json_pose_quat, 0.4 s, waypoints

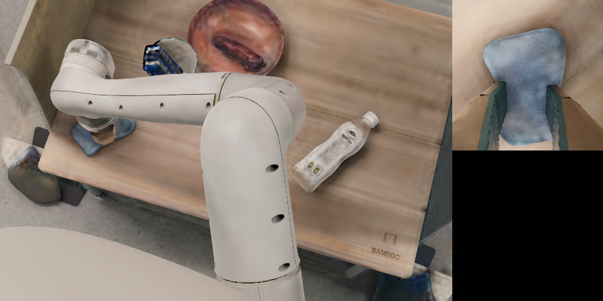R 475 311 16, 1 1 -100, 74 68 1, 55. Camera 155 -53 1339, 25 7 -96, 28 -96 0
{"arm": {"position": [0.475, 0.311, 0.016], "rotation": [0.001, 0.402, 0.916, 0.005], "gripper": 0.055}}

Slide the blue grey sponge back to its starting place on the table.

{"arm": {"position": [0.474, 0.313, 0.017], "rotation": [-0.001, 0.403, 0.915, -0.001], "gripper": 0.083}}
